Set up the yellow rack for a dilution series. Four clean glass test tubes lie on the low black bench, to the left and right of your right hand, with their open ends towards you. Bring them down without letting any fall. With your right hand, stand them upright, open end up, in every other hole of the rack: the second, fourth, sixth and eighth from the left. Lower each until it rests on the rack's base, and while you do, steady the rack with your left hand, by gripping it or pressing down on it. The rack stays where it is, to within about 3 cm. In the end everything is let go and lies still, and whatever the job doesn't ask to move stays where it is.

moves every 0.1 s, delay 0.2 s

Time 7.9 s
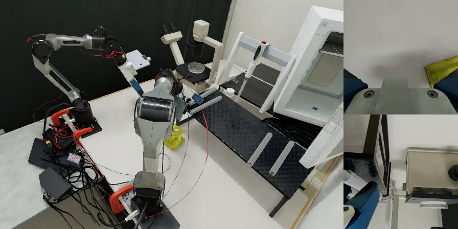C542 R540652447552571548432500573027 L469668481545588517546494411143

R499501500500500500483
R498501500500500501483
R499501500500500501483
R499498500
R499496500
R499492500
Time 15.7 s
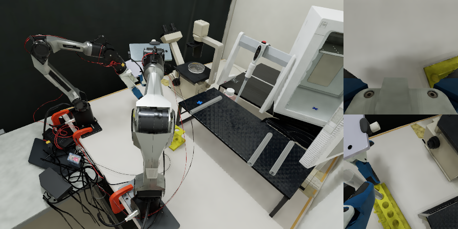C542 R482634449488573567598499519017 L471676478550585517545492411143

R500507501 L490511497499502505500
R500507501 L490511497499502505500
R500507501 L489511497500502505500
R501507501 L489510497500502505500
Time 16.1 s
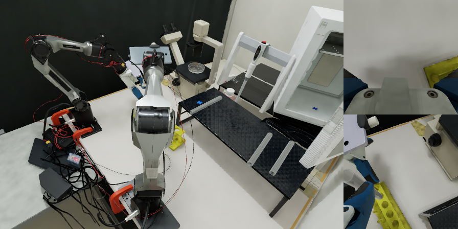C542 R482637449488573567598499519017 L471676478550585517545492411143

R500508501 L491510497500502504500
R500513501 L491510497500502504500
R500518501 L491509498500502504500
R501522501 L490510497500502504500
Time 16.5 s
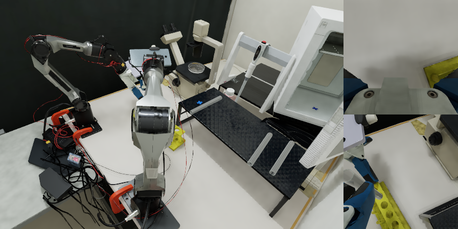C542 R482640450488573567598499519017 L471676478550585517544492411143

R501523501 L491510497500502504500
R500516501 L491510497500502504500
R500515501 L490510497500502504500
R500514501 L490510497500502505500
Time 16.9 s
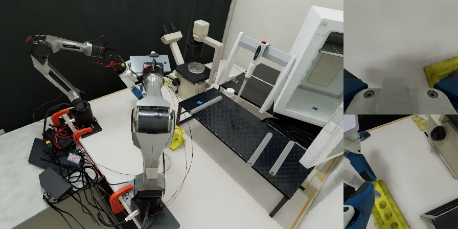C542 R482647450488573567598499519017 L471676478550585517544492411143

R500514501 L490511497499502505500
R500511501 L490510497499502504500
R500510501 L491508498500502504500
R500511501 L491509498500502504500
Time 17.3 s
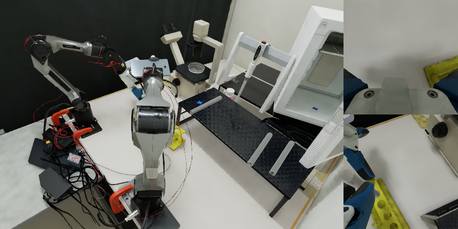C542 R482651449488573568598499519017 L471676478550585517544492411143

R500512501 L491509497500501504500
R500513501 L491509497500501504500
R500512501 L491509497500501504500
R500509501 L491509497500501504500
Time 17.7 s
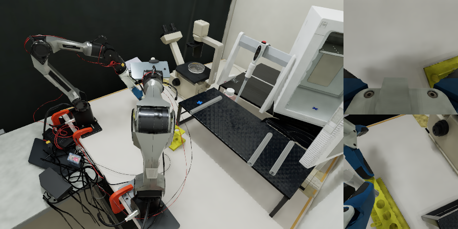C542 R482653449488572568598499519017 L471676478550585517544492411143

R500507501 L491509497500501504500
R500507501 L491509497499501504500
R500507501 L491510497499502504500
R500507501 L491509498500502504500
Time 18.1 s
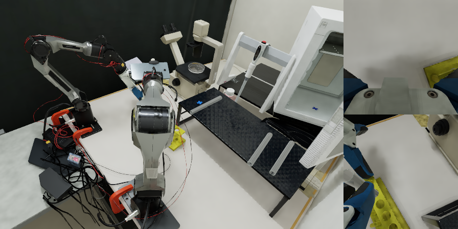C542 R482654449488572568598499519017 L471676478550585517544492411143

R500507501 L491509498500502504500
R500506501 L491509498500501504500
R500506501 L491509497500501504500
R500506501 L491509497499501504500
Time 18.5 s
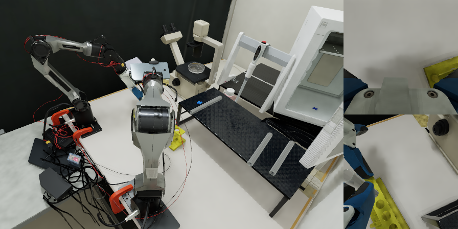C542 R482654449488572568598499519017 L471676478550585517544492411143

R500505500 L491509497499501504500
R500505498 L491509498500501504500
R500505497 L491509498500501504500
R500505497 L491509497499501504500
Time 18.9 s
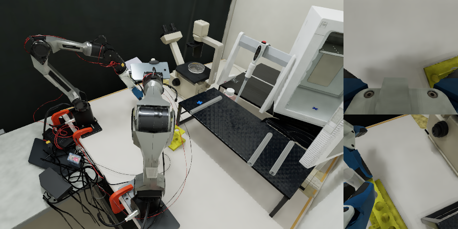C542 R482654450488571569598498519017 L471676478550585517544492411143

R500504497 L491509497499501504500
R499504497 L491509498500501504500
R500504497 L491509498500501504500
R500503497 L491509497499501504500
R500503497 L491509497499501504500
R500503498 L491509498500501504500
R500503498 L491509498500501504500
R500503498 L491509497500501504500
R500503498 L491509497499501504500
R500503498 L491509497499501504500
R500502498 L491509498500502504500
R500503498 L491508498500502504500
R500502498 L491509498500502504500
R500502498 L491509497500502504500
R500502498 L491509498500501504500
R500502498 L491509498500501504500
R500502498 L491509497499501504500
R500502499 L491509497499501504500
R500502499 L491509498500502504500
R500502499 L491509498500502504500
L491508498500501504500
L491509498500501504500
R500502499 L491509497499501504500
R500502499499500500525 L491509497499501504500
R500502499499500500525 L491509498500502504500
R500501499499500500519 L491509498500502504500
R500482507506500501500 L491508498500501504500
R500472514510501501500 L491508498500502504500
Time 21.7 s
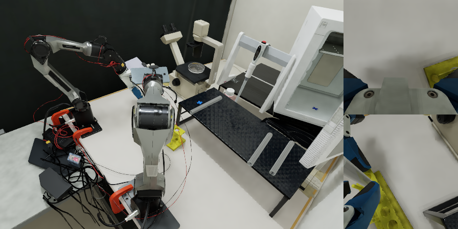C542 R482661447488577562598500520039 L471676478550585517544492411143

R500473514509501501500 L491509497499501504500
R501478511507501501500 L491509497500501504500
R501482503504500500500 L491509498500502504500
R502486495 L491509498499501504500
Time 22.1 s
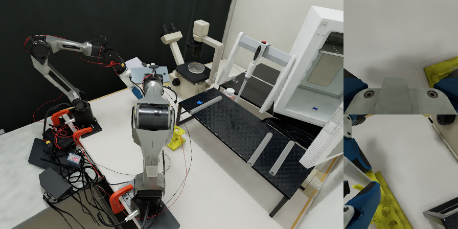C542 R482658448487575565598499520041 L471676478550585517544492411143

R506486486499497496500 L491509498500501504500
R510486479497494492500 L491508498500502504500
R514491478495490486500 L491509497499501504500
R517496481493487483500 L491509498500501504500
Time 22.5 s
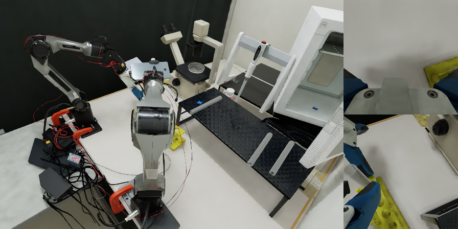C542 R483652448488573567598497521041 L471676478550585517544492411143

R519501484492486481500 L491509498500502504500
R521503485492485479500 L491509497499501504500
R522505486491485478500 L491509497500501504500
R523506486491485478500 L491508498500502504500
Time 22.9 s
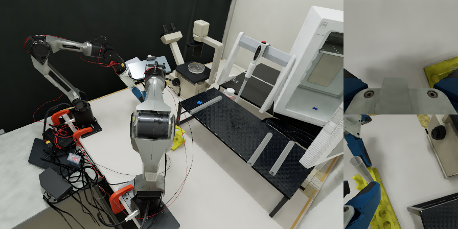C542 R487648443491577563592483534041 L471676478550585517544492411143

R523506487491484478500 L491509498499501504500
R523508487490484479500 L491509497499502504500
R523508488490484479500 L491509498500502504500
R524508488490484479500 L491509498500502504500
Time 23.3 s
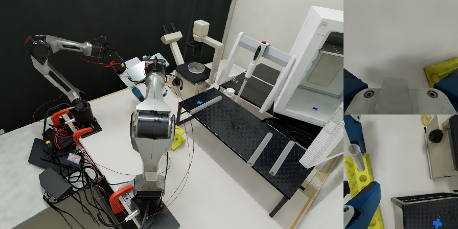C542 R494646439499582557578465552041 L471676478550585517544492411143

R525507488490484478500 L492508498500501504500
R525506489489485478500 L491508498500501504500
R525506489489485478500 L491508497499501504500
R525505489489484478500 L492508497499501504500
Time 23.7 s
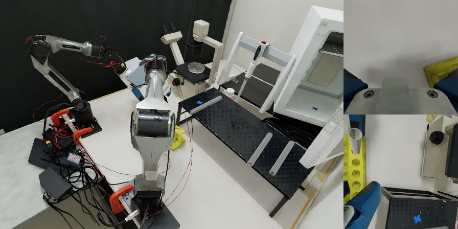C542 R499646437506585552561456565041 L471676478550585517544492411143

R524505489489484478500 L491508498500501504500
R523504490489483478500 L491508498500501504500
R523503491489484479500 L491508497499501504500
R523502491489484479500 L491508497500501504500
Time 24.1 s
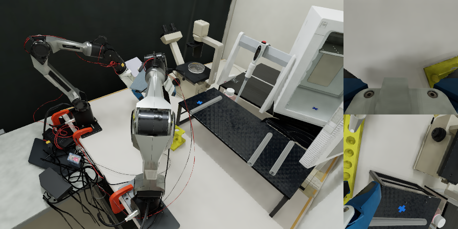C542 R507646435517587547540451577041 L471676478550585517544492411143

R523502492489484478500 L491508498500501504500
R523501492489483478500 L492508498499501504500
R524501491489483478500 L492508498499501504500
R524503490488484478500 L491508498500501504500
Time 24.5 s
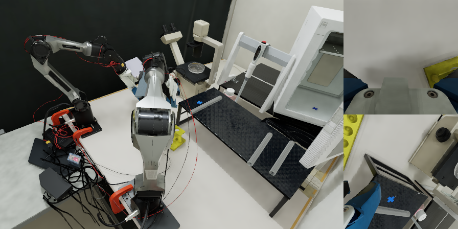C542 R514644433527586544515451586041 L471676478550585517544492411143

R524502489488484478500 L491508498500501504500
R524499489489484478500 L491508497499501504500
R524498490489484478500 L491508497499501504500
R524497492489484478500 L492508498500501504500
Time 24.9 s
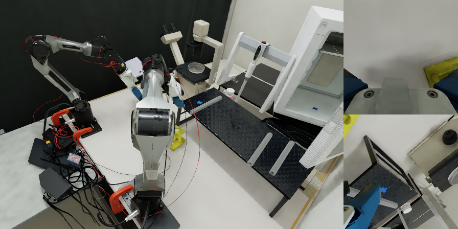C542 R521643432537583542490459591041 L471676478550585517544492411143

R524496494490484478500 L491508498500501504500
R524495495490483478500 L491508497499501504500
R517497496493488484500 L491508497499501504500
R516497497493489486500 L491508498500501504500
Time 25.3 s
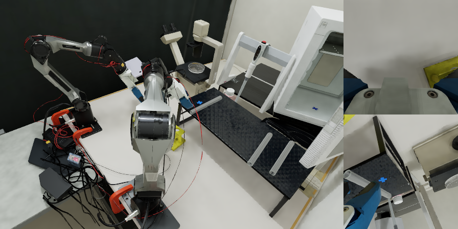C542 R527642429547578541467472590041 L471676478550585517544492411143

R517497497494491487500 L491508498500501504500
R517497497493491486500 L492508498499501504500
R513499497495493489500 L492508497499501504500
R512499497495493490500 L491508498500501504500
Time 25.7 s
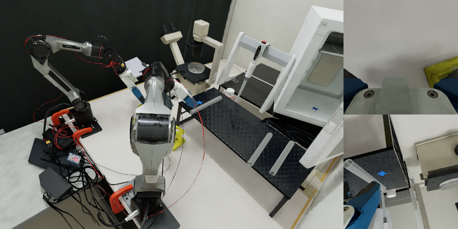C542 R531641429552574543453482587041 L471676478550585517544492411143

R512499497495493490500 L491508498500501504500
R513498496494493489500 L492508497499501504500
R514498496494493488500 L492508497499501504500
R512499496495494489500 L491508498500501504500
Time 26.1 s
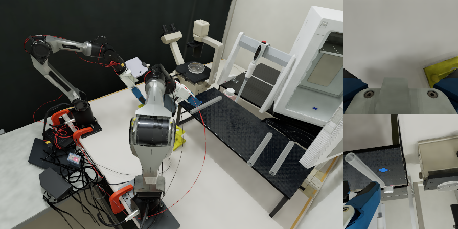C542 R534640429555571544446490583041 L471676478550585517544492411143

R509500497496496492500 L491508498500501504500
R506501498497498495500 L492508497499501504500
R505501498498499497500 L491508497499501504500
R505501498498499497500 L491508498500501504500
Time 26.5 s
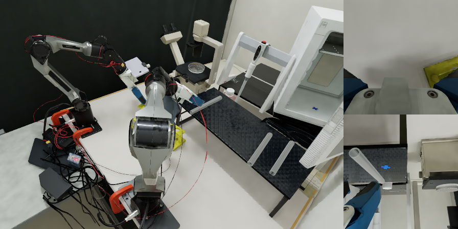C542 R536639429558568545441496580041 L471676478550585517544492411143

R504501498498499497500 L491508498500501504500
R503501498498499498500 L492508497499501504500
R502501498 L491508497499501504500
R501501499 L491508498500501504500
